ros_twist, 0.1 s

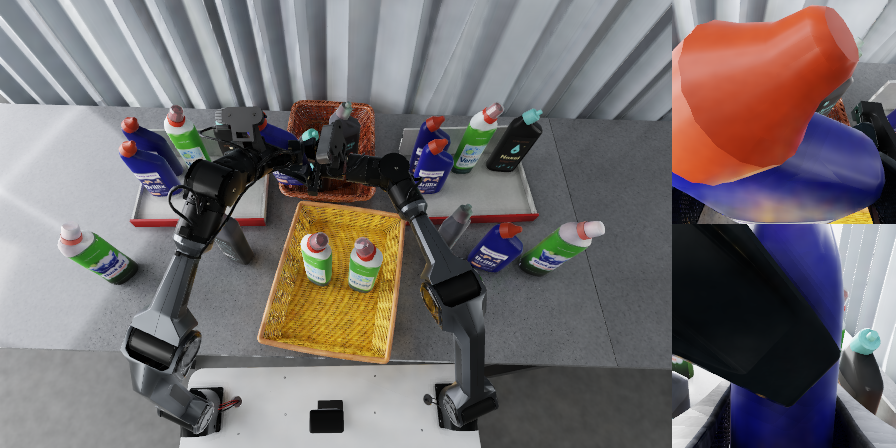R 463 82 275, 19 98 -6, 98 -19 4, 43. L 460 93 317, 75 -28 -60, -19 -96 22, 87. Camera -4 -8 926, 44 -1 -90, -2 -100 1

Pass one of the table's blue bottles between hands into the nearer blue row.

right_twist: {linear: {x: 0.000, y: -0.004, z: 0.008}, angular: {x: -0.04, y: 0.02, z: -0.01}}
right_gripper: {position: 0.000}
left_twist: {linear: {x: 0.000, y: 0.000, z: 0.000}, angular: {x: 0.00, y: 0.00, z: 0.00}}
left_gripper: {position: 0.046}
